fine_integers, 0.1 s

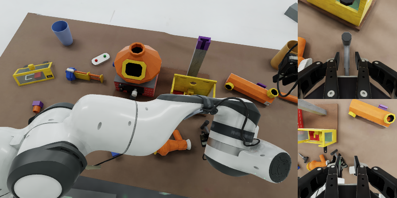R 510 -322 301, 8 25 -96, 2 -97 -25, 31. L 407 -190 35, 46 24 -85, 46 -89 0, 37. Camera 140 4 763, 45 8 -89, 19 -98 1
50986,-32213,30055,-28840,-163,-1124,3082,40700,-19042,3458,-28259,-6920,-7928,3686

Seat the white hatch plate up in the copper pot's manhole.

50995,-32218,30053,-28838,-166,-1128,3111,40641,-19071,3456,-28207,-6853,-7938,3731
